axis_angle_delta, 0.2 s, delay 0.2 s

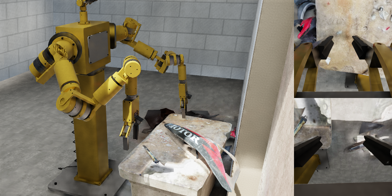R 425 -470 184, -2 0 -100, -2 -100 0, 91. L 484 297 34, 9 3 -100, 8 -100 -2, 45. Camera 941 -1677 886, -32 88 -34, 94 34 0

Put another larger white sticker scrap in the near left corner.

right rotation: -0.67 -0.33 -0.67 0.1
left position: 5.5 -6.5 -0.1; rotation: 0.06 -0.25 0.97 22.9; gripper: 4.6
